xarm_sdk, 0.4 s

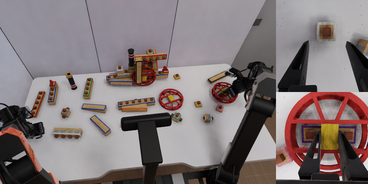R 400 -486 45, 44 26 -86, 51 -86 0, 24. L 268 452 56, 49 10 -87, 20 -98 0, 55. Camera -175 45 830, 62 -7 -78, -11 -99 0
right.set_servo_cartesian([399.9, -486.4, 45.5, -179.7, -30.5, 30.3])
right.set_gripper_position(209)
left.set_servo_cartesian([267.8, 451.8, 56.4, 180.0, -30.0, 11.7])
left.set_gripper_position(481)

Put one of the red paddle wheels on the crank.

right.set_servo_cartesian([399.7, -487.4, 39.0, -179.6, -30.3, 30.0])
right.set_gripper_position(3)
left.set_servo_cartesian([267.6, 451.7, 56.6, 180.0, -29.9, 11.6])
left.set_gripper_position(474)
